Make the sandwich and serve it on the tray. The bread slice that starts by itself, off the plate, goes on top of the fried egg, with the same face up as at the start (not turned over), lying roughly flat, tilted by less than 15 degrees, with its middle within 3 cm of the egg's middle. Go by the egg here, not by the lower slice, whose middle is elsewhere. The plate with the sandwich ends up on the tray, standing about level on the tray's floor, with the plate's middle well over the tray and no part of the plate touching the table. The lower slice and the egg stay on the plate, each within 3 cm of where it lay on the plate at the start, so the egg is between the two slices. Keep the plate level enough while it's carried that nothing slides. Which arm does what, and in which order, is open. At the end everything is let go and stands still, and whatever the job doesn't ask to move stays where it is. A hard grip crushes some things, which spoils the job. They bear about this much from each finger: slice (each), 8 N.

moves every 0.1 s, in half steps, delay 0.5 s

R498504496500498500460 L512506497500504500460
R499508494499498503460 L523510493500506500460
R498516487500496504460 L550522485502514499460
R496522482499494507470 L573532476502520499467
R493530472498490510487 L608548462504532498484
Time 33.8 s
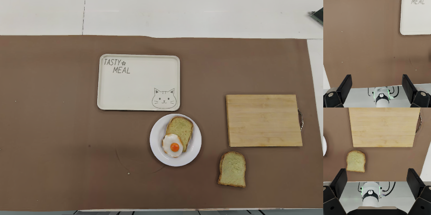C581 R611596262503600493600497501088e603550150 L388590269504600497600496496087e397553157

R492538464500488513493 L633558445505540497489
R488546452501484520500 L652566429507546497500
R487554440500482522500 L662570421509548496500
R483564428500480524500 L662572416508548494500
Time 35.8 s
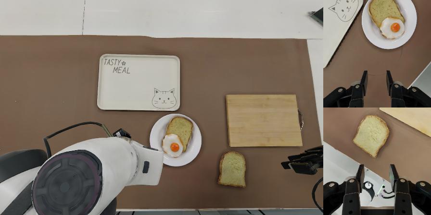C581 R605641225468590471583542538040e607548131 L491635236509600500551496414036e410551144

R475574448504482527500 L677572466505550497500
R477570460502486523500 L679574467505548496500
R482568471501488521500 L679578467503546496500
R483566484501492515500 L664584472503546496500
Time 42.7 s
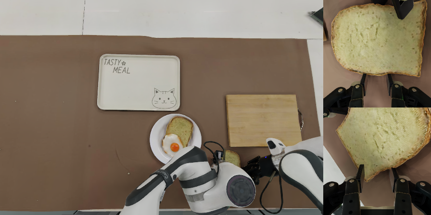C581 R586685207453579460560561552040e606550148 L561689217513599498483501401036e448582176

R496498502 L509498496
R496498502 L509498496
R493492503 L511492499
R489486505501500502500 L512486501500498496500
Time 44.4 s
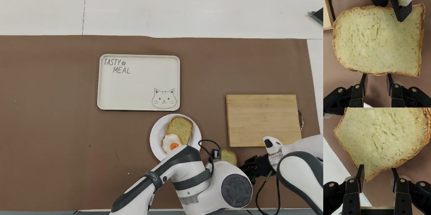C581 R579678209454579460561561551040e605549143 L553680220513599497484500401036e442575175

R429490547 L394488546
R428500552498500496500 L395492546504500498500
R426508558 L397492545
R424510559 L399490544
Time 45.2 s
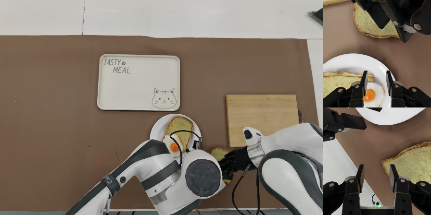C581 R551666219451579462560562551041e601549144 L532671229516599496482499402036e428564170

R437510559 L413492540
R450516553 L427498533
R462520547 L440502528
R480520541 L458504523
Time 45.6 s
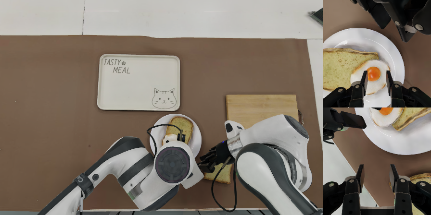C581 R536667224451579462560562551041e597550151 L518671234516599496481499402036e422560167

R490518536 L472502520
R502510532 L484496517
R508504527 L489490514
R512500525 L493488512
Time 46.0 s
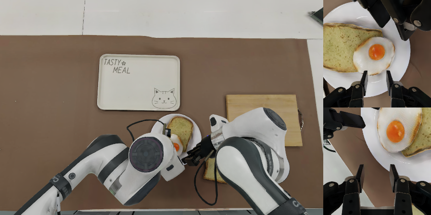C581 R526668228451579462561562550041e593552157 L507672239516599496481499402036e418558165

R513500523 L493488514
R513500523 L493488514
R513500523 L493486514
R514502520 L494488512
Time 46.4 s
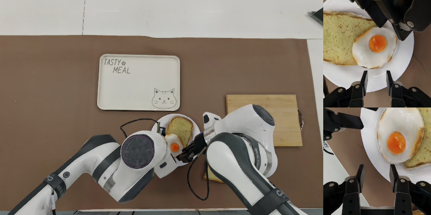C581 R523670230451578462561562550041e591554160 L504674239516599496481499402036e418558165

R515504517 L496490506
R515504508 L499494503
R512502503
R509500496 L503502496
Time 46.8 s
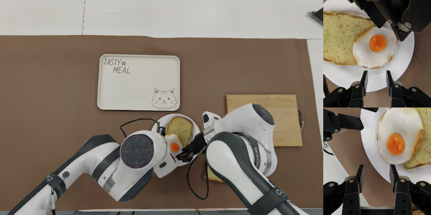C581 R523670231451579462561562550041e591554161 L504674240516599497481500402036e417558165

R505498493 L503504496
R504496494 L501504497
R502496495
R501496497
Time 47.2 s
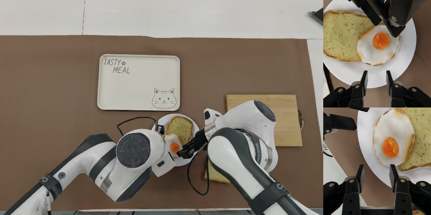C581 R524671234450579463562562549041e591554162 L503672241517599498481501402036e417557164

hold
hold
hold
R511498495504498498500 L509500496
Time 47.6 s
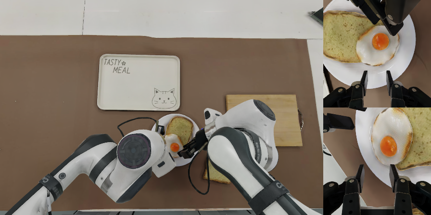C581 R524671233452579462561561550041e591554162 L503672241517599498481501402036e417557164

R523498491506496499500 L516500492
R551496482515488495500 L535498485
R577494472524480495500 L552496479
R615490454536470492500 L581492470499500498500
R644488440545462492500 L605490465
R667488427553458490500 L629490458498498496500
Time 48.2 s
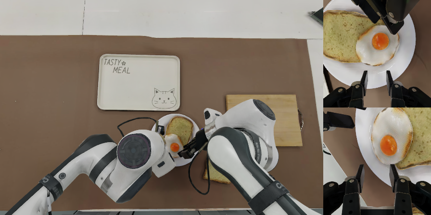C581 R525671233453580462561561551041e591554161 L503672241517599498481501402036e418557164

R677486420557454490500 L644496458
R681488416557454490500 L651506459
R679490415557454490500 L652514461497498499500
R665506419557454490500 L638532469
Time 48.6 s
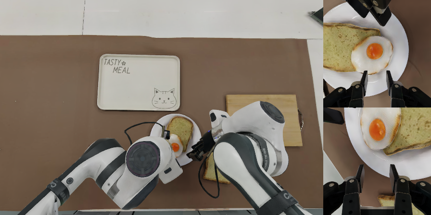C581 R539671231463586466556551565041e595552154 L511671235518598497480501402036e420558164

R650522424557452490500 L622544477495498498500
R606546438548462493500 L590560494
R567564450536474496500 L566570508
R531564467522484500500 L543564520
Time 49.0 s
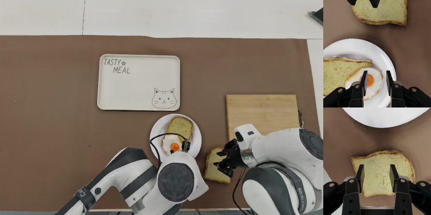C581 R566669223476595481541528587041e603549133 L531668225520598498480502402036e425561165

R511556481513490500500 L532552525
R505536491509494500500 L523532525
R501522497507496501500 L520516524
R500516500505496502500 L517508523
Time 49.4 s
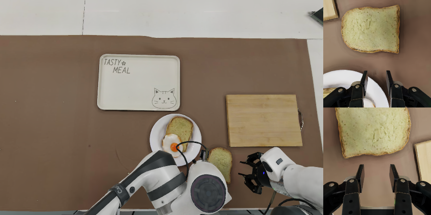C581 R586673215483599498524506597041e609551114 L545674218520598494479499402036e433566170

R500514500504496500500 L517506521504496500500
R500514500503496501500 L516506519
R500514500503496501500 L516508519
R499512498 L516508515
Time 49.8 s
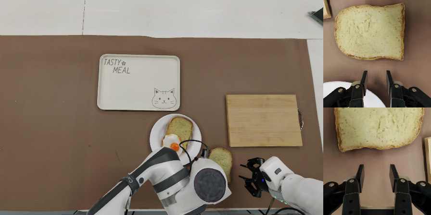C581 R587679213484599502522502598041e610552111 L546680218520598493479498402036e435569173

R497510499 L512508512
R496504500 L510506506
R496500500 L504504503
R496498500 L502498499
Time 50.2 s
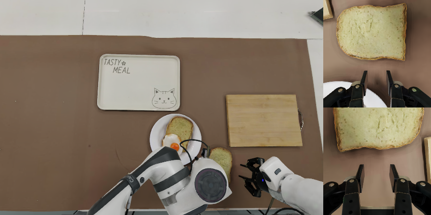C581 R588679213484599503521501598041e610551112 L547680220520598495480499402036e436570174

R496498500 L499496498
L498494496
L496496497
L496496497
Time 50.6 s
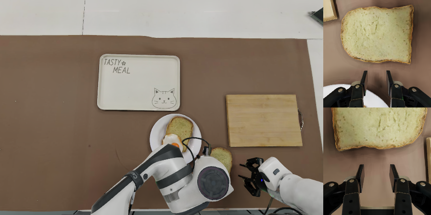C581 R588681213484599503520500598041e610551112 L549681221520598496480500402036e437571175

L495496498
L495496498
L495496498
L495496498
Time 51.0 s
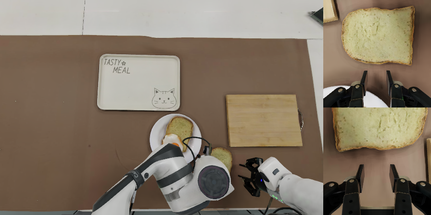C581 R587681213484599503520500598040e610551113 L549681221520598496480500402036e437572175

L495498498
L495498498
L495498498
L495498498
L495498498
L495498498
L493498499
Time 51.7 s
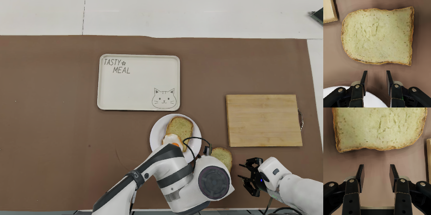C581 R587681213483599503520501598040e610551113 L549681221521598496480500402036e437572175

L493500499
L495500498
L495502498
hold
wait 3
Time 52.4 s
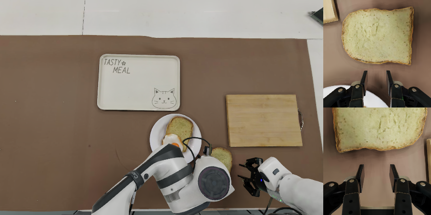C581 R587681213483599503520501598040e610551113 L549681221520598496480500402036e437572175

hold
R498504501 L501504502
R497508504 L500510500
R497512504 L500514500
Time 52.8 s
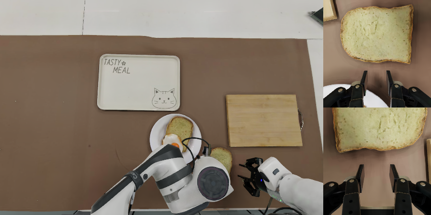C581 R587681213483599503520501598040e610551113 L548681221520598496480500402036e437571175

R496518502 L498518501
R498524501 L502522504
R498528501 L503522505
R500534500 L505524506
R500536500 L505526506
R502536499 L506526508
R503536496 L509530509
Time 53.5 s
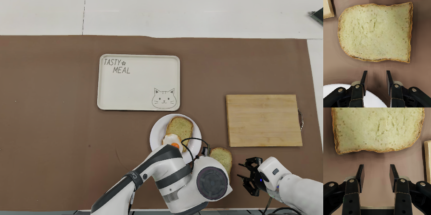C581 R586681213483598504520499598040e610551113 L547683220519598495480499402036e436571175

R503536496 L511532508
R503534496 L513532509
R505534496 L513534509
R505534497 L516536510
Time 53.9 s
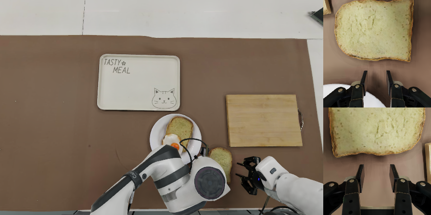C581 R586683214483598504520499598040e610550116 L546684220519598495480499402036e436571175

R505532497 L516536510
R505534497 L516538510
R505536496 L518538509
R505534496 L518536509
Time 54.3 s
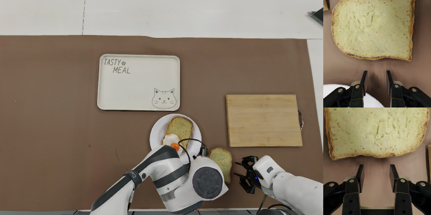C581 R585686214483598504520499598040e609550119 L546686220519598495480499402036e436572175

R506536495 L517538507
R506536495 L517542507
R506534495 L516546506
R507540492 L516552506
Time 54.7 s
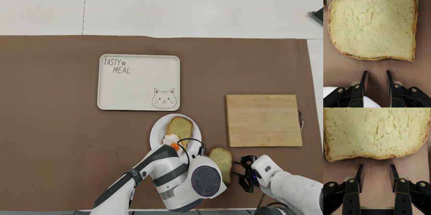C581 R585688214483598504520499598040e609549122 L546689220519598495480499402036e437572176

R500500500500500500500 L500500500
R500500500
hold
hold
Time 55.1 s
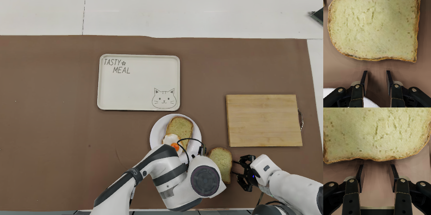C581 R585689215482598505520499598041e609549124 L546689220520598496480500402036e437573176

R500506500
R500512500
R500512500
R500518500
R502524499
R504526498
R505532496
R506538495
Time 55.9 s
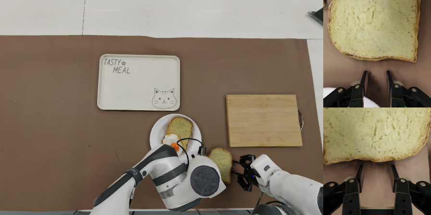C581 R585689215481598506520498598041e609549124 L546689220520598496480500402036e437573176

R500500500500500500500
R500500500
hold
hold
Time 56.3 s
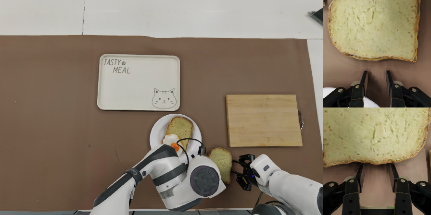C581 R584689216481598507520498598041e609549124 L546689220520598496481500402036e437573176

R501496497 L508500503
R502492495496500497500 L517498503
R499492489494500496500 L529498504
R499492485492498493500 L539496503
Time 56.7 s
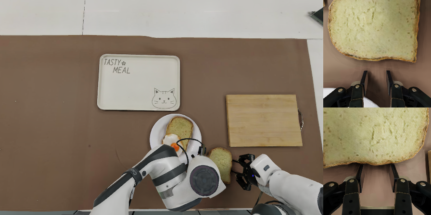C581 R584689216480598507521497598041e609549125 L546689220520598496481500402036e437573176

R496494487492500493500 L537498504
R492496493495502494500 L533504504
R492498497496502495500 L523510507
R488498499496504495500 L515512508
R485500501496504495500 L513514509
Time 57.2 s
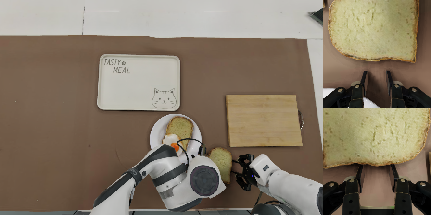C581 R583689215480598506519498598041e609549124 L547688220521598496480500402036e437573176

R480504501496504495500 L511514508
R480506501496502495500 L511514508
R481508502496504495500 L510514506
R488508503496504495500 L510514506
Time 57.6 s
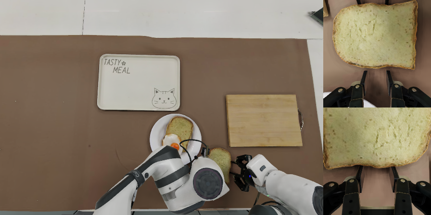C581 R581689215481598505518499598041e608549124 L548687220522598496480501402036e438573176

R493508503496504497500 L511512504
R495508504496504497500 L511512504
R497508504496504497500 L512512503
R497508504496504497500 L512512503
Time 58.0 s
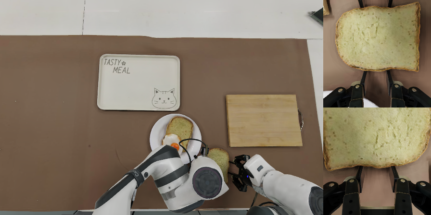C581 R579688215482598505518499598041e608549124 L548687221521598497480501402036e438573176

R497508504496504497500 L512512503
R498508505496504497500 L513508505
R498508505 L512506503
R500506504 L510502502
R499504503 L507500501
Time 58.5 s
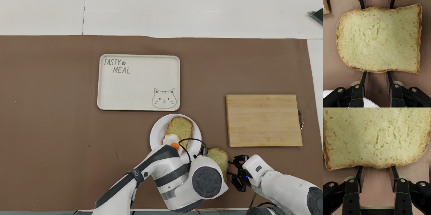C581 R578688215482598505518499598041e608549125 L548688221521598496480501402036e438573176

L507500501
L507500501
L506500499
L506500499
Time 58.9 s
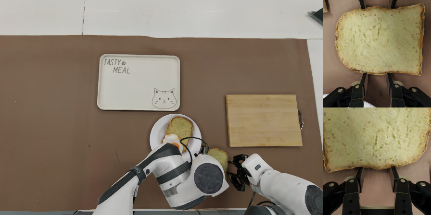C581 R578689215482598503521500598041e607549126 L548689221520598495480499402036e439574177

L506500499
R499494494 L508494498
R500486491499496498500 L510486497
R502478490 L507480497
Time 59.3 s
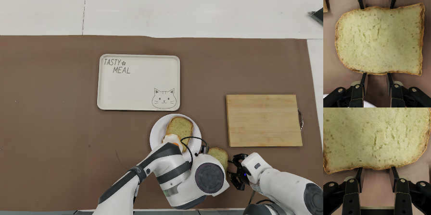C581 R578689215482598503521500598041e607549127 L548689221520598495480499402036e439574177

R504468489 L505474497
R504458489501496497500 L505464497
R504448489 L503454496500500500500
R501434488 L498440496
R501424488 L496428495
R493412490504498498500 L488412497
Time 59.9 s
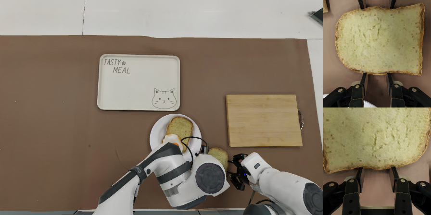C581 R578689215483599502520501598041e607549126 L548688221519598495480499402036e439574177

R486404493 L479402499
R453418505 L452410505
R425436516501498502500 L427424515499500494500
R405460523502498504500 L410446521498500492500
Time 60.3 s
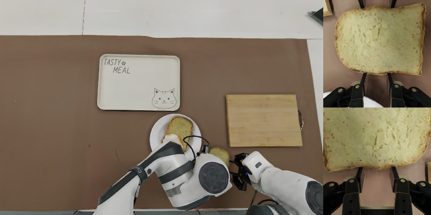C581 R579684216485599501520502598041e608549123 L549685222518598495480499402036e438573176

R390478526 L399464521500500491500
R385492528499498507500 L394476520501500493500
R386500535499500507500 L394480520503500492500
R388502540501500506500 L396482519503500492500
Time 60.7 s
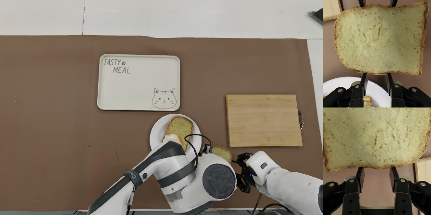C581 R575674219486599503521500598041e608550118 L545674225517598496481499402036e434570174

R387500543 L398480518503500492500
R387498543 L398480518504500494500
R388496545 L398480518504500494500
R395498544500498504500 L405484514505498493500
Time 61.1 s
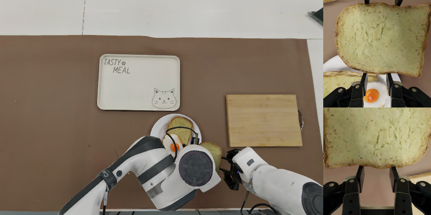C581 R561671223485599504520499598041e606549123 L531672231517598494481498402036e427565172

R400498541 L410486512505498493500
R415504536502498504500 L424494508505498493500
R429506532 L437498503504498494500
R449506524505498502500 L456498497504500494500
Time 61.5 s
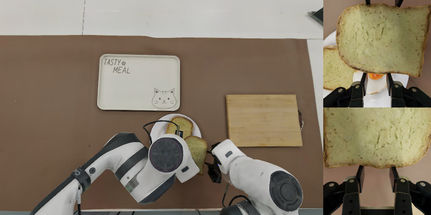C581 R547672229486599504520499598041e600548133 L517672237518598494480497402036e422561169

R465502519505498502500 L472498491504500494500
R478496515505498502500 L485494487505500493500
R485488511505498502500 L492488484505498493500
R487484511505498502500 L494486483504498494500
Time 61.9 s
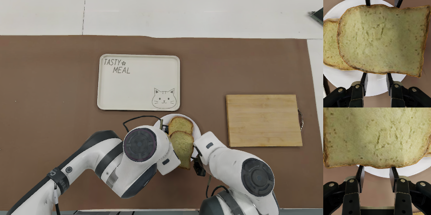C581 R535674234485599503520500598041e595549142 L505673241518598494481497402036e418559167

R489482510508498503500 L494484483504498494500
R489482510508498503500 L494484483504498494500
R488482508507498501500 L494484483504498494500
R488482508505498502500 L496484482504500494500
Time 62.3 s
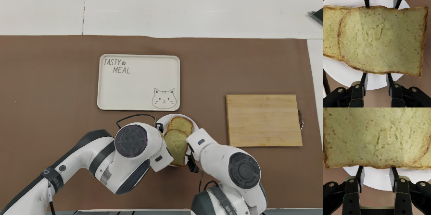C581 R532676235485599502520501598041e593550146 L502675242518598494481498402036e417559167

R488484508505498502500 L496484482504500494500
R489488510505498502500 L496492487504500494500
R491494513505498502500 L496500491
R491504518505496502500 L494510496
R488512521505496502500 L494522501503500496500
R489514519505496502500 L494524501
R490512516505496502500 L496528500
R493504514505496502500 L497520499
R494494512505496502500 L497512499
R494486512505496502500 L498506496505504497500
